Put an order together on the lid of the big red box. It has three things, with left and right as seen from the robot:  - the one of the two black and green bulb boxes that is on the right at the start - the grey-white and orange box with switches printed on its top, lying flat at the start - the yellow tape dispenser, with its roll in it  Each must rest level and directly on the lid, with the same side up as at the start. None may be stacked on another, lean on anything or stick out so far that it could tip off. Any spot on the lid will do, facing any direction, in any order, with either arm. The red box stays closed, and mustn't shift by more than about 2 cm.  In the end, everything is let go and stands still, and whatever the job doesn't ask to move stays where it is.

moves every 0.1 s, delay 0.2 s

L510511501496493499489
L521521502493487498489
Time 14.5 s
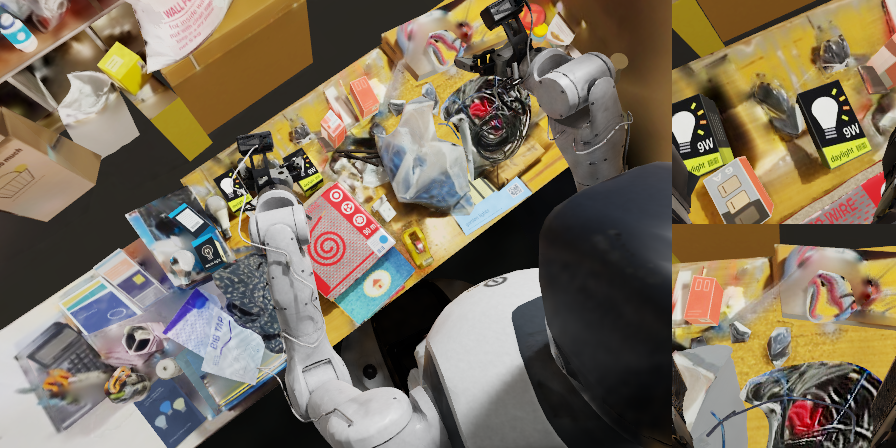C578 R565699392457555571584495554120e632717301 L455733342484559580598501519120e485723218

L523516504495492497492
L521516504495492497487
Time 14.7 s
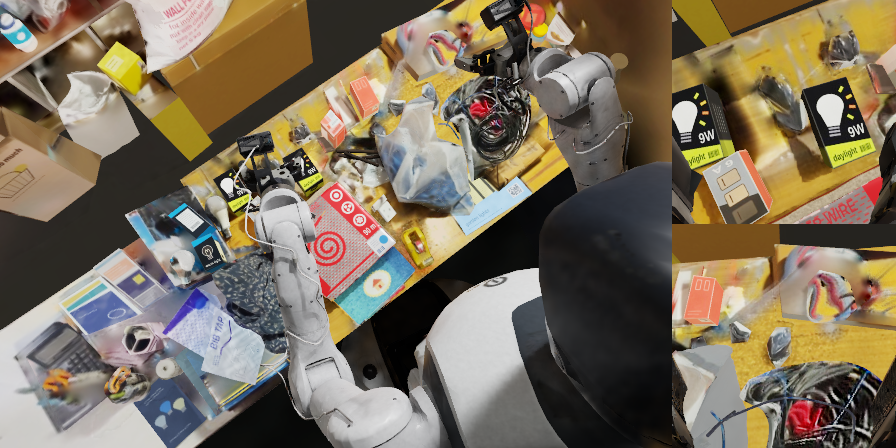C578 R565699392457555571584495554120e632717301 L457737342477563574596501529111e488723220

L521521503493486497488
L523516504495492496492
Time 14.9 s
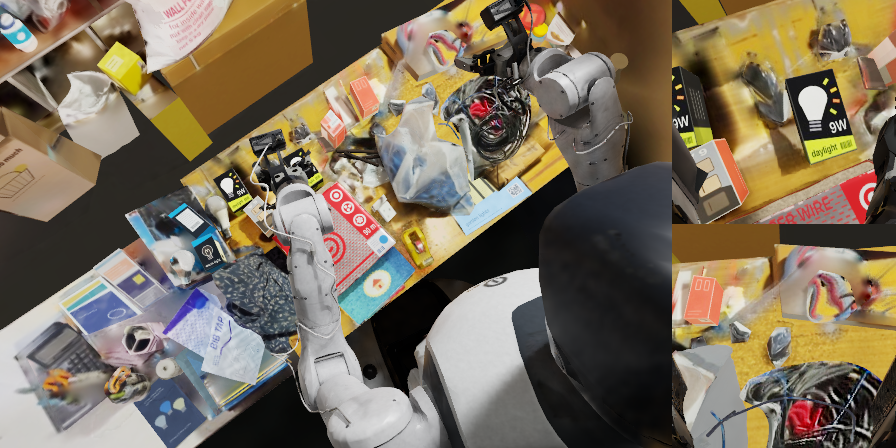C578 R565699392457555571584495554120e632717301 L460740342473566570593501536106e492724223

L519518505496494497487
L514526504495489497488
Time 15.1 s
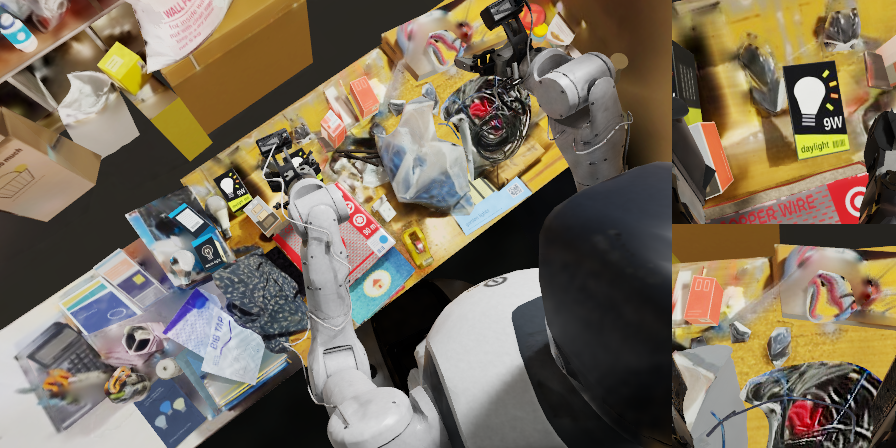C578 R565699392457555571584495554120e632717301 L465745343470569566591499542099e495724226

L520528505494491496493
L512524505496495497500
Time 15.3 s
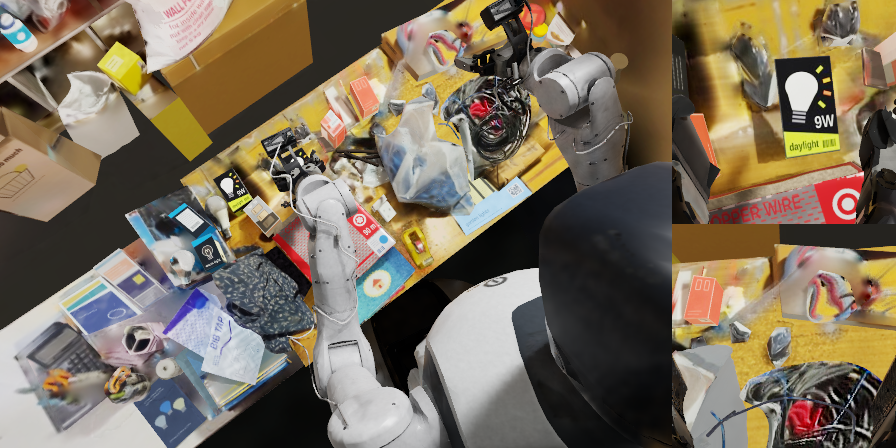C578 R565699392457555571584495554120e632717301 L467750343466572561587499550088e498724228

L504520505
L500518503
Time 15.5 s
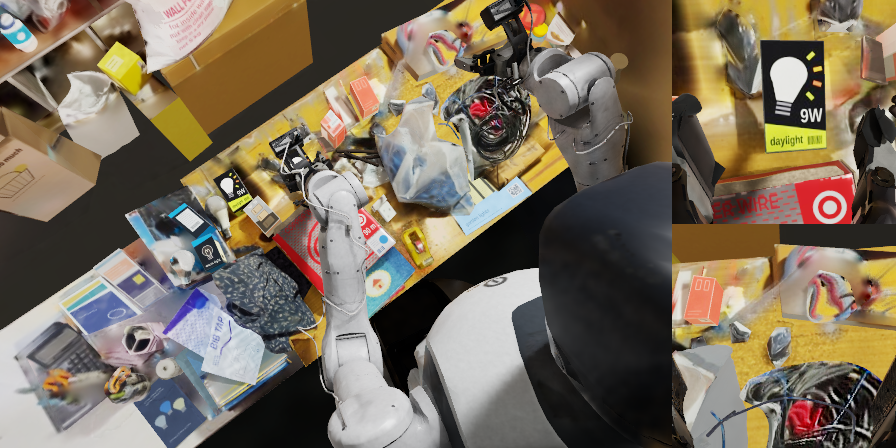C578 R565699392457555571584495554120e632717301 L469755344465575557585499553088e501723230

L499514503500499500500
L500512502
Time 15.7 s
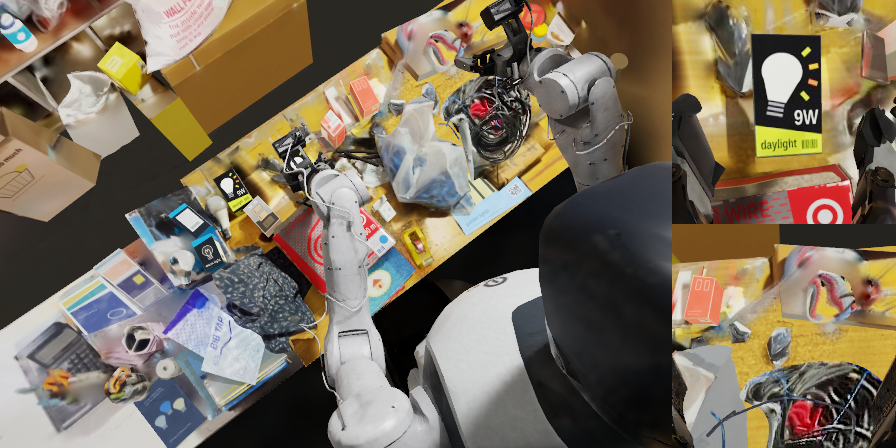C578 R565699392457555571584495554120e632717301 L470758345465575557585499553088e502723231

L501510501499499499500
L500508501
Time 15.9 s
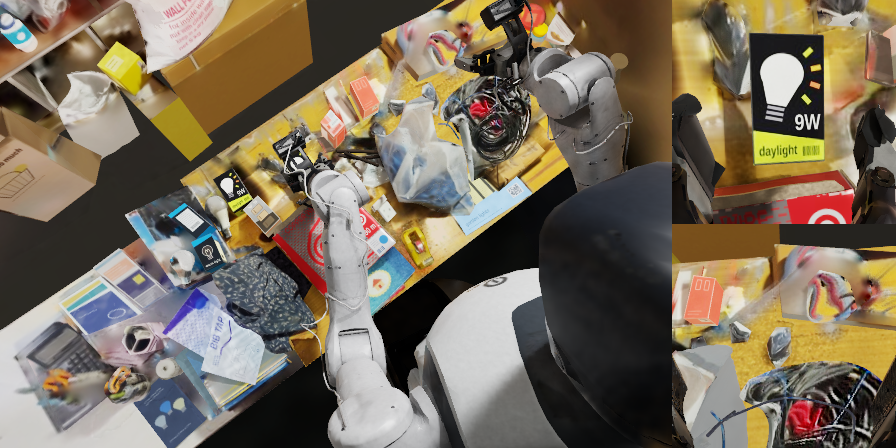C578 R565699392457555571584495554120e632717301 L470761346465575557584499554088e502723231

L500506502
L499506502500499500500
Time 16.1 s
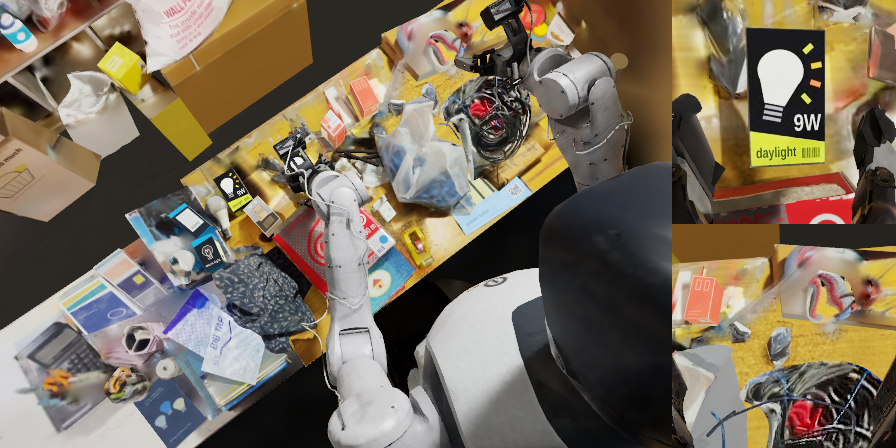C578 R565699392457555571584495554120e632717301 L470763346465575556584499554088e502723232

L500507502
L500505502
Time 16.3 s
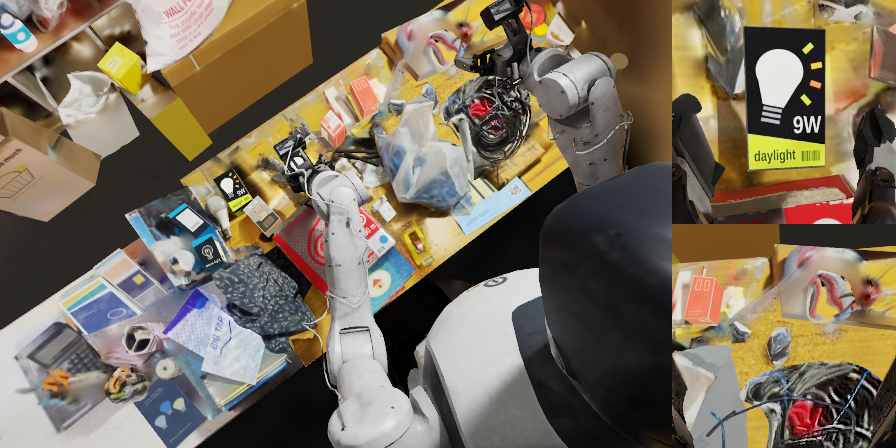C578 R565699392457555571584495554120e632717301 L469764346465575555584499555088e503723232

hold
hold
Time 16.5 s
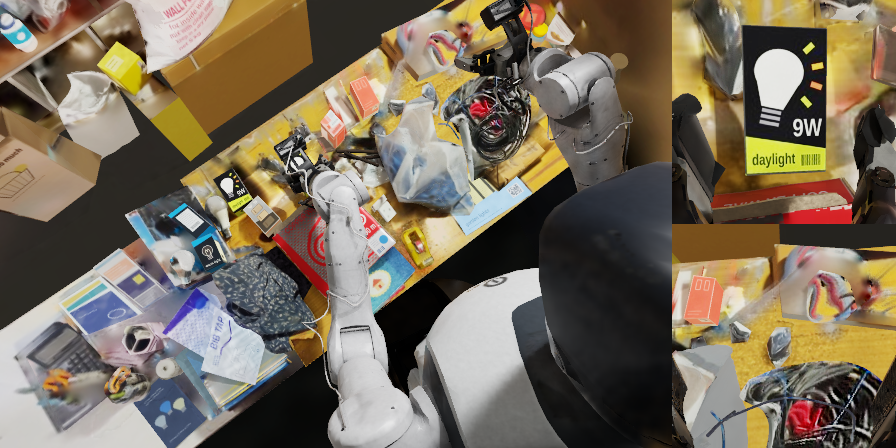C578 R565699392457555571584495554120e632717301 L470765346465576555584499555088e503723232

hold
hold
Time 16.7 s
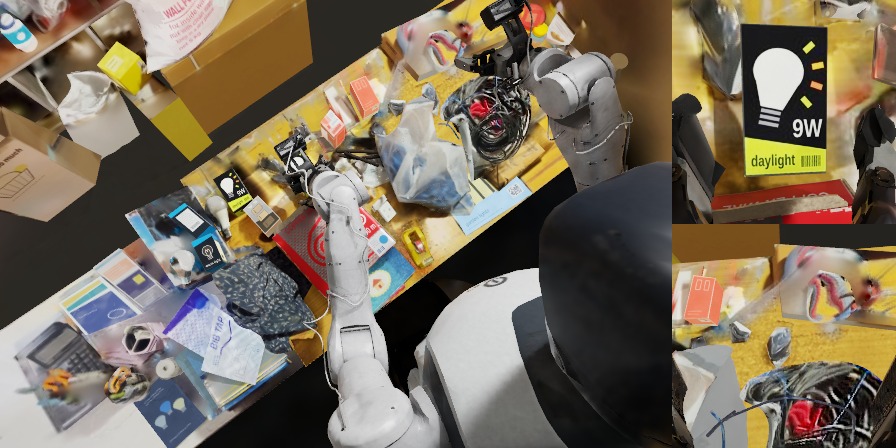C578 R565699392457555571584495554120e632717301 L469765346465576555584499555088e503723233

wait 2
L498513502
L497526503
L498526501
L499519501
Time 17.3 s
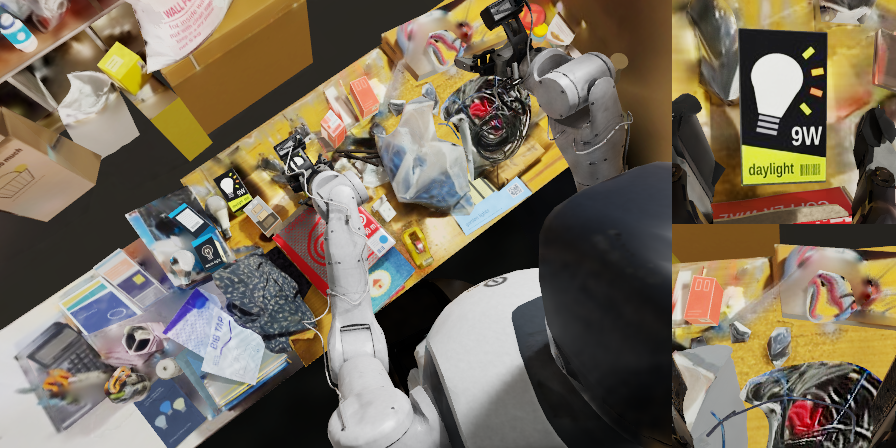C578 R565699392457555571584495554120e632717301 L469770347464575556583499555088e503723233

L499509502500500500460
L500503500500500500460
